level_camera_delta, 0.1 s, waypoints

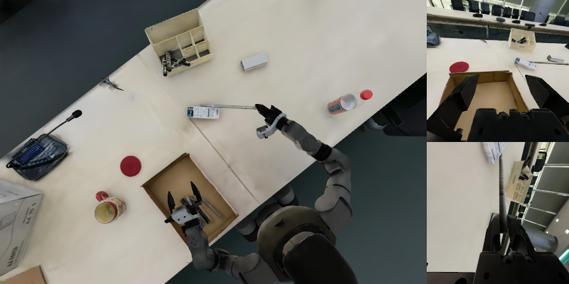R 168 788 173, -63 47 62, -40 -88 26, 12. L -113 735 -125, -36 33 87, 89 -13 43, 82. Camera 901, 0 100 5, 100 0 0

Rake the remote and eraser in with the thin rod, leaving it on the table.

R518500447498505501488 L501500499499500500501
